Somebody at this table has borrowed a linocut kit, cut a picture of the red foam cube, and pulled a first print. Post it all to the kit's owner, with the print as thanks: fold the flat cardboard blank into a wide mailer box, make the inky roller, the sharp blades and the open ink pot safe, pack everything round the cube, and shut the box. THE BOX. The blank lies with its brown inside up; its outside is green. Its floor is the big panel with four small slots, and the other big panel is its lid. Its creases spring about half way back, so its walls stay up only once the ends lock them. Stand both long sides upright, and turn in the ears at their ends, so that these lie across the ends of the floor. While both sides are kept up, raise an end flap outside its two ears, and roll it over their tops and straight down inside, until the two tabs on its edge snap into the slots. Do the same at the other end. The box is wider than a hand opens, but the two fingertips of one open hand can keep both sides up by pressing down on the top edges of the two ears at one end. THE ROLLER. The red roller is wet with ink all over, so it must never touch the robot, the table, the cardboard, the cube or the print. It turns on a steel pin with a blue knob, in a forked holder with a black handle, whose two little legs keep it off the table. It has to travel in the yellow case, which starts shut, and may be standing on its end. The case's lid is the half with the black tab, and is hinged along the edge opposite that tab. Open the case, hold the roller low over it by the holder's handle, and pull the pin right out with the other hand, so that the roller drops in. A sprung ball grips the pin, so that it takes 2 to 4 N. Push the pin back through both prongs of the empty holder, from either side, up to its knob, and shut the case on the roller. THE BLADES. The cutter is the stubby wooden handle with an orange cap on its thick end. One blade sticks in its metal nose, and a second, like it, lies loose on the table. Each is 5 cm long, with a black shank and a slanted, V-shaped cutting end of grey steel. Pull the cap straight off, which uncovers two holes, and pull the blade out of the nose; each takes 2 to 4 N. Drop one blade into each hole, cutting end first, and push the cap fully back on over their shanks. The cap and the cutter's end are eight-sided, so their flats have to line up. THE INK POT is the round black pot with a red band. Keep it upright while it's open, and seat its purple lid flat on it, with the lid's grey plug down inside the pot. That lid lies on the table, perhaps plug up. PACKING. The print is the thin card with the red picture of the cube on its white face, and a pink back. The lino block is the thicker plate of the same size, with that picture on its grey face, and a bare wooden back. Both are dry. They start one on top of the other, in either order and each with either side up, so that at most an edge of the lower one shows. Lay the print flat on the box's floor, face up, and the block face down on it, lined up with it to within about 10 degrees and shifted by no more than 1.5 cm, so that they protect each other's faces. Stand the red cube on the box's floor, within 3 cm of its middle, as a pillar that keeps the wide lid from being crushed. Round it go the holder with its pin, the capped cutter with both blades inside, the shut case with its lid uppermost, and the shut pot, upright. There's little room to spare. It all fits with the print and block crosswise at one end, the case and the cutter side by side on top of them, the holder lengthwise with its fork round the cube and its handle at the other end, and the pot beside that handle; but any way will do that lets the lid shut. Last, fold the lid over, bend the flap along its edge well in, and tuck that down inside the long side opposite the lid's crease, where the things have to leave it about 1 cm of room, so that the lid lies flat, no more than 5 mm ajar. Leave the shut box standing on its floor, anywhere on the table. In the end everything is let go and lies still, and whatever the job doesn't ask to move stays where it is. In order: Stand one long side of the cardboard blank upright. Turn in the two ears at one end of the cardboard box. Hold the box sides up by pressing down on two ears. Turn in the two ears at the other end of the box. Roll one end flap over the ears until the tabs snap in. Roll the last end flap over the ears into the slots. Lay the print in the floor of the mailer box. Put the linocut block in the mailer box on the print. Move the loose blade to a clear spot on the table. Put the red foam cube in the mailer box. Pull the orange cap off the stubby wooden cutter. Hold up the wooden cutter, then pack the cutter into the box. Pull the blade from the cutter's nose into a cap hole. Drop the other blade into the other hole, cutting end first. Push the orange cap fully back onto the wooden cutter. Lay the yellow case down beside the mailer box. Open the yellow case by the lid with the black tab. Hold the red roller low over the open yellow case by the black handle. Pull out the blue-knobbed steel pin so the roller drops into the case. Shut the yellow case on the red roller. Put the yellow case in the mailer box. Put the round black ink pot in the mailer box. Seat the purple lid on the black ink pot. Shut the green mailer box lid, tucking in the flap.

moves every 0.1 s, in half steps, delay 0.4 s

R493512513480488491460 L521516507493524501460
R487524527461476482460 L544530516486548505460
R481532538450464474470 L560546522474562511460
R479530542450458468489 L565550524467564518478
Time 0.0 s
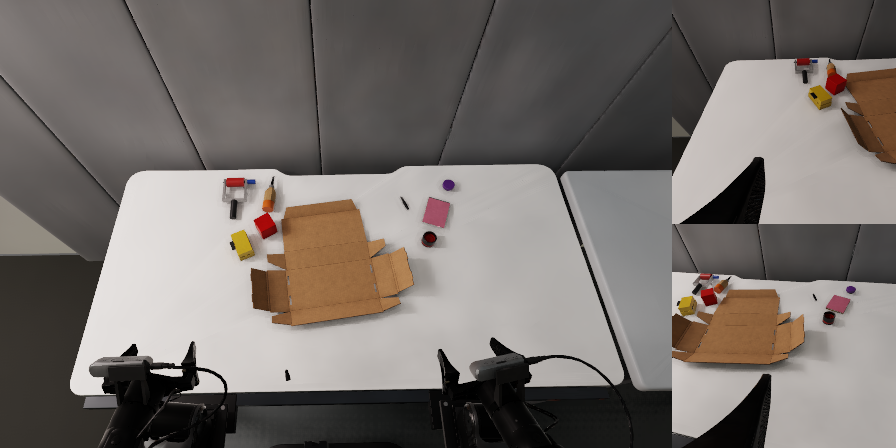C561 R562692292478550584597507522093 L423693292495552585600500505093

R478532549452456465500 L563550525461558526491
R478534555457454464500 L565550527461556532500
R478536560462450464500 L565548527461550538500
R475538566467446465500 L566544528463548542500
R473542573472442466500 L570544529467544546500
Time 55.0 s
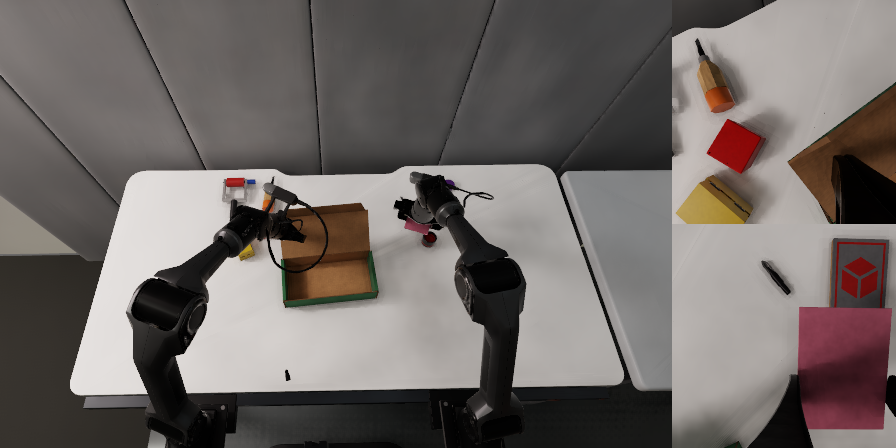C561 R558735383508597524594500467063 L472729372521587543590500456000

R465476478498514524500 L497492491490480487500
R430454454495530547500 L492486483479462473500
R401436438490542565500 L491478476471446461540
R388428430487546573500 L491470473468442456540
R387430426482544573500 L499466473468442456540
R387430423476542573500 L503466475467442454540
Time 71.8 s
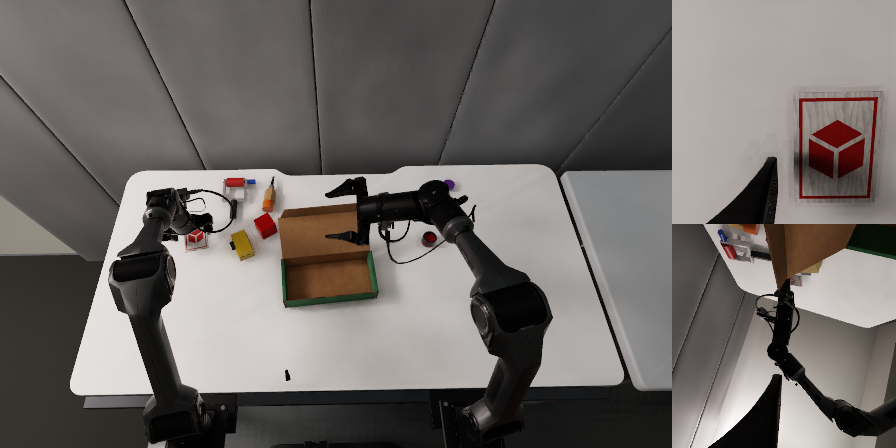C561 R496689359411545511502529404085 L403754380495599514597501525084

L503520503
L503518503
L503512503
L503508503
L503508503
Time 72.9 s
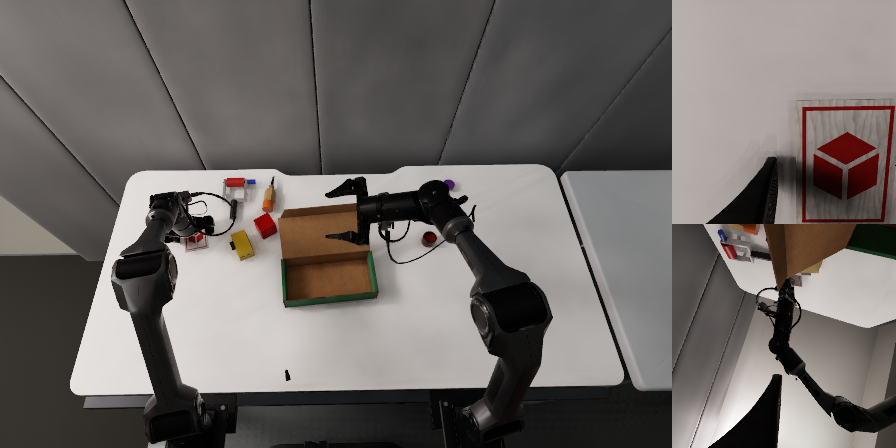C561 R496689359411545511502529404085 L402758381495599515597501525084

L503506497
L503506497
L503506497
L503506497
L503506497
L503506497497502500495
L503506497497502500495
L501506496497502500492
L499506496497500500492
L499506496497500500492
L499506496497500500492
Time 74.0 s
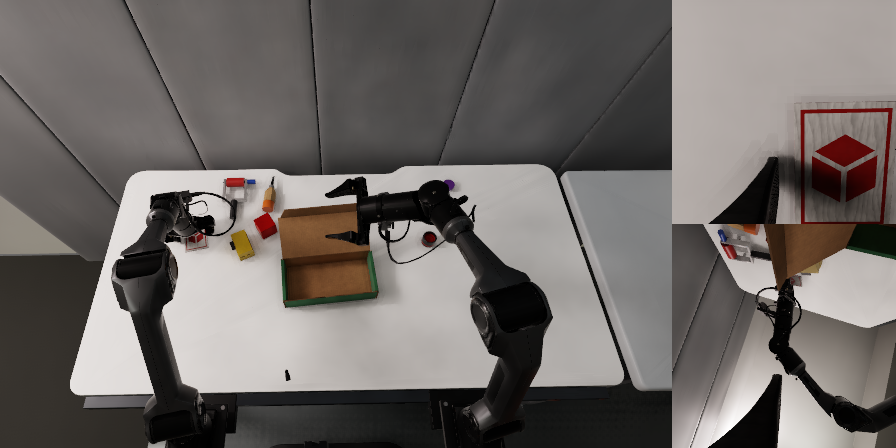C561 R496689359411545511502529404085 L403758381495599516597501525078

L499506496497500500492
L499504496497500500492
L500506494497500500492
L499506493497500500492
L499506493497500500495
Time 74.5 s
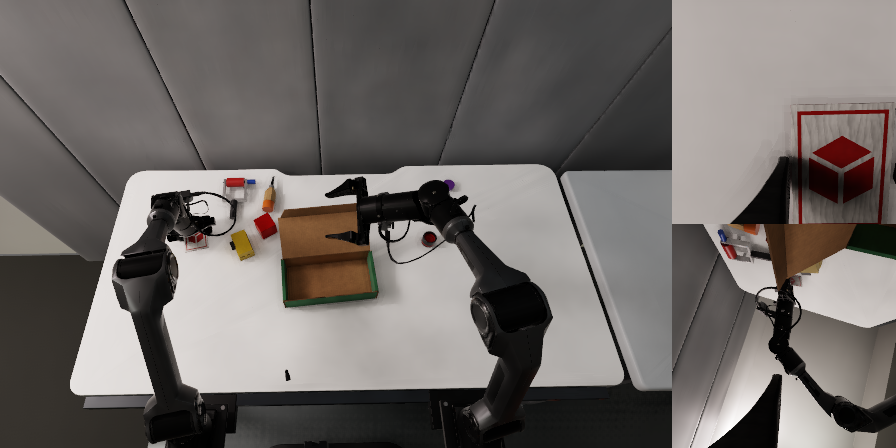C561 R496689359411545511502529404085 L403758381495599516597501525065

L500504494497500500495
L500504494497500500506
L500504494
L500504494
L500504494
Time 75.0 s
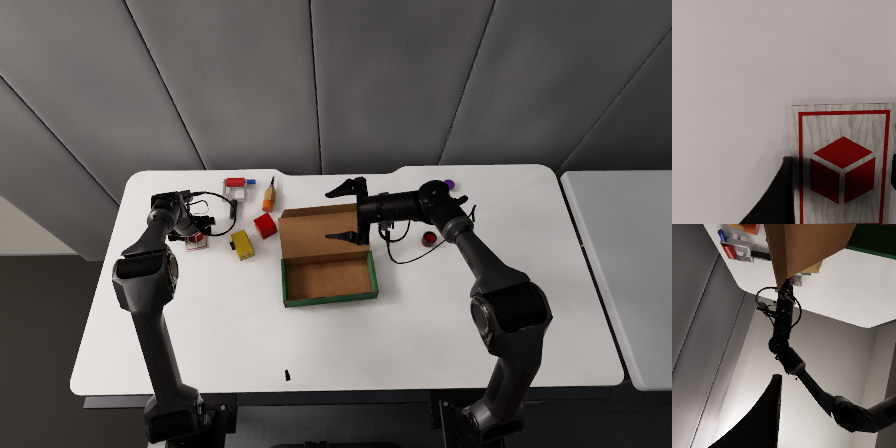C561 R496689359411545511502529404085 L403758381495599516597501525063

L500504494
L500504494
L500504494
L499504496
L500504494
L500504494
L499504496
L499504496
L500504494
R538528519515502475500 L509462489500494500500
R574554537529502452500 L517422480506488500500
R604572553541502436500 L552408458501488499500
R616576566549500430500 L576396452501492499500
R619574568549494427500 L594402448500496500500
R621572567548488426500 L601414441499498499500
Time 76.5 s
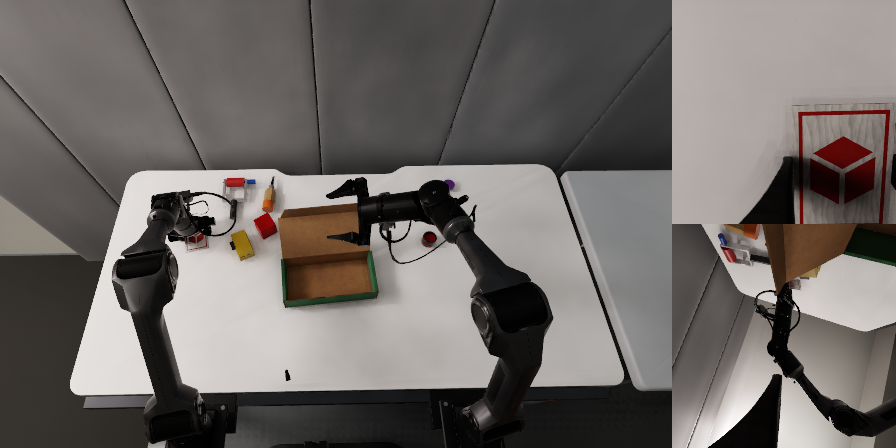C561 R502695360419556513509534406085 L405756377495599513596501528063

R621572567545484426500 L601422438497500500500
R622576569542480426500 L601424438500502500500
R622578569537476426500 L601424438501504501500
R622580569532472424500 L602426435504506501500
R622580566527468424500 L602426435506508500500
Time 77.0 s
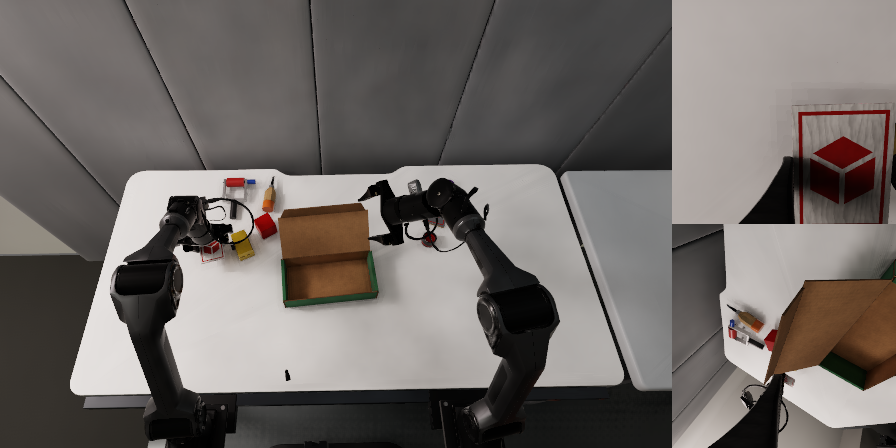C561 R524709370448581528533549419085 L423746364496600506596502528063

R623576567525464425500 L602428435506510500500
R622574569522460428500 L606432442507512499500
R620572570520458428500 L610438447508514500500
R606564564517458437500 L619454468508512500500
R594554560512460444500 L626468487508512500500
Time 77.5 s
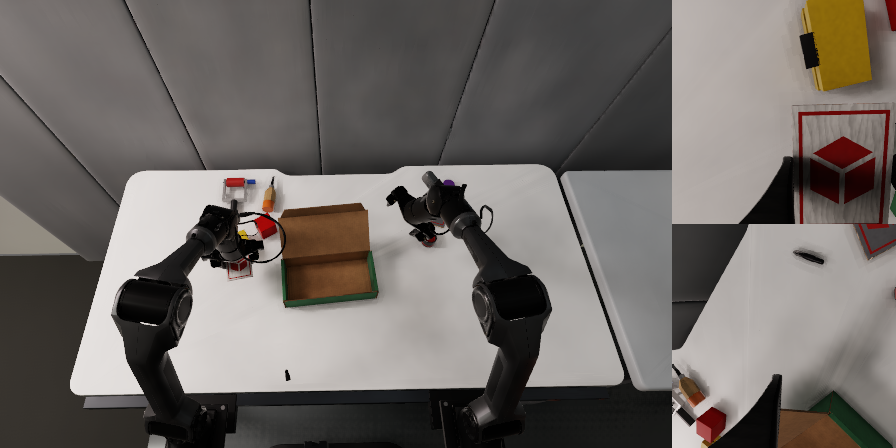C561 R548726380486592537570535438085 L445737348495600503598505521063

R569536548511468459500 L630482511510508499500
R549526539508474470500 L632492528511504497500
R524510530507484485500 L631496535513500496500
R508502523506490492500 L632496536513496496500
R500496520507492496500 L632496536516494493500
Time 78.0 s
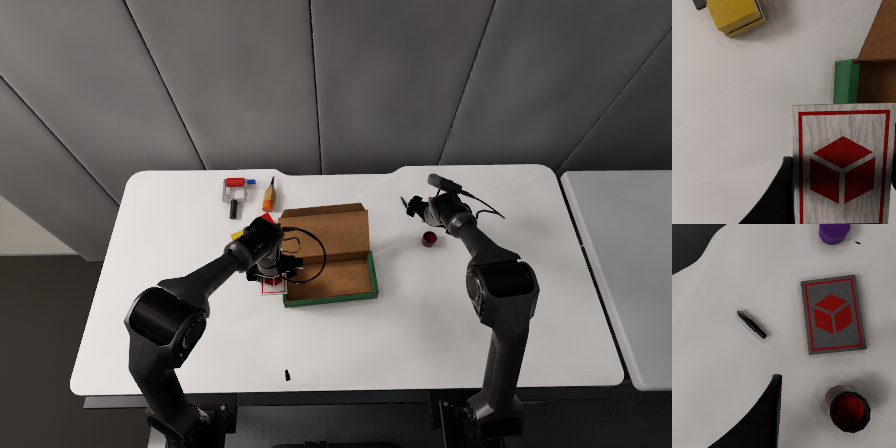C561 R572741390515589543592503462085 L472735340492600503599508509063

R497496517507494499500 L634494538517492492500
R495498515506494500500 L621490536519490490500
R497498514506496500500 L610484533517490489500
R498500510 L583476528516492488500
R500500508 L560470525514492489500
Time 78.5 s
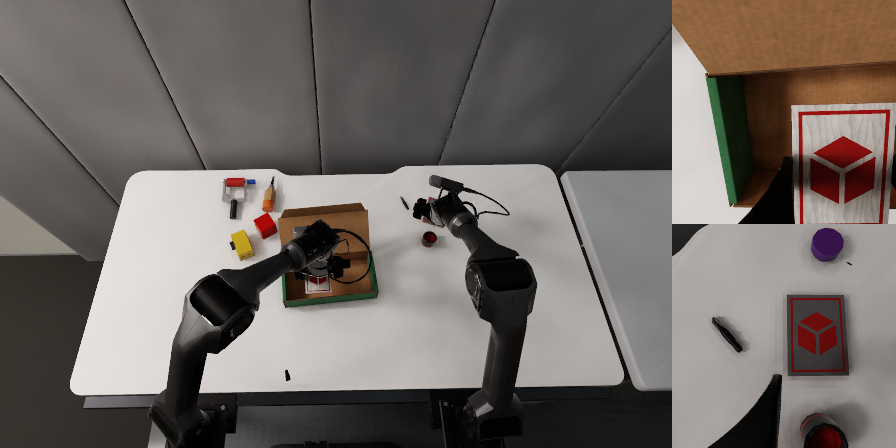C561 R574742392517588545594499466085 L499743345492599508599507510063

R500500506 L535464522511494492500
L521460519510496493500
L511458517507496493500
L510456516507498493500
L510456516509498492500
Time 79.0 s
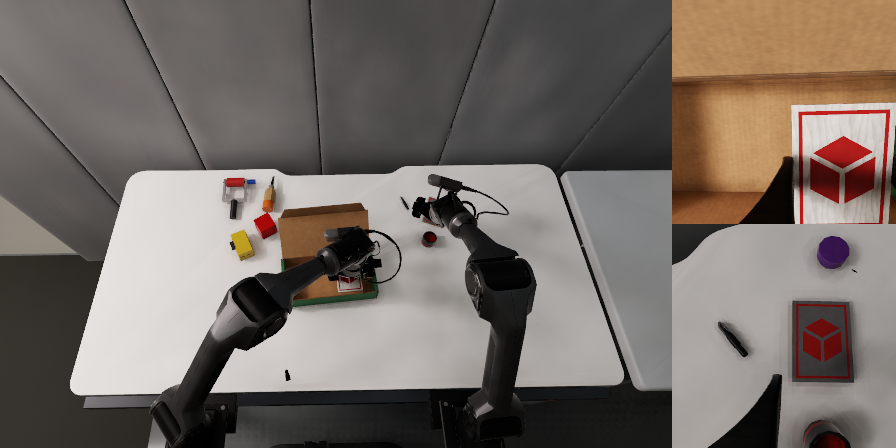C561 R574742393516587547595500468085 L511747347494599512599504513063

L510456516509498492500
L510460513507498493500
L508470511506498494500
L503482506
L500494500
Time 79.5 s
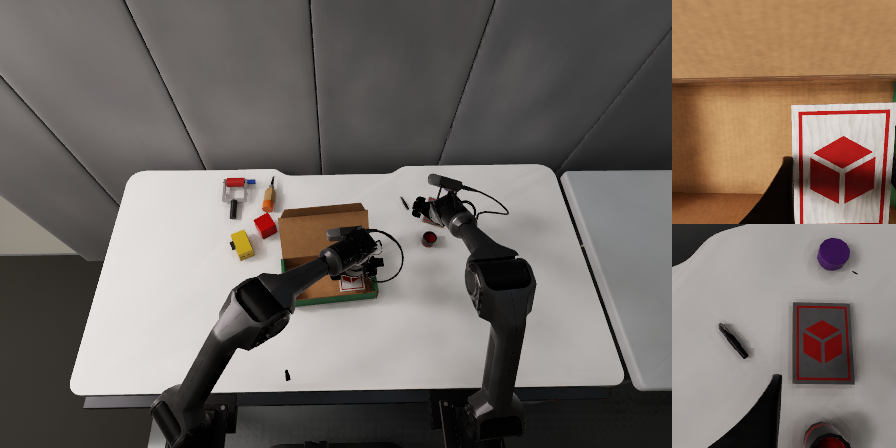C561 R574742393516587547595500468085 L512744348495599514599503514063

hold
hold
hold
L499524499
L497544500501502501500
